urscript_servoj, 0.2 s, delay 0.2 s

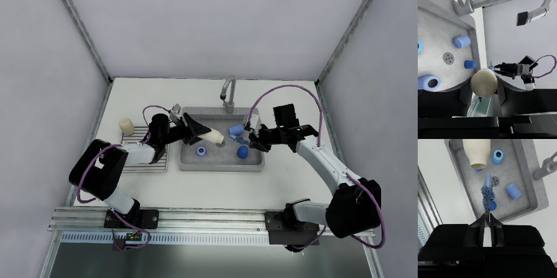R joints 16 72 52 -36 -35 -46, 264 -150 151, 28 68 -68, 94 -32 7, 11. L joints -25 90 33 44 35 -71, 306 30 166, 50 -85 -19, -7 -26 96, 52. Camera -169 15 931, 50 0 -86, 1 -100 1
servoj([0.2754, 1.2561, 0.9069, -0.6266, -0.6182, -0.8030]) # right
rq_move(223) # right
servoj([-0.4288, 1.5720, 0.5814, 0.7645, 0.6030, -1.2452]) # left
rq_move(110) # left

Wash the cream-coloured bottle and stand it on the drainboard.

servoj([-0.1209, 1.4088, 1.2044, -1.1866, -0.5647, -1.2135]) # right
rq_move(255) # right
servoj([-0.4980, 1.8577, 0.7985, 1.0392, 0.3157, -0.8765]) # left
rq_move(226) # left
